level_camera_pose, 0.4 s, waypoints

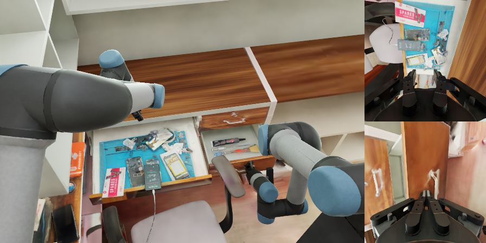R 332 1350 823, -14 59 80, 10 81 -58, 1. L -174 898 800, 20 98 6, -27 0 96, 42. Camera 1431, 0 77 64, 100 0 0
R583838456486559580510581442001 L457725450520598506473500596042

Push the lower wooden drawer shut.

R581837465486559580510581442000 L457725450520598506474500596042
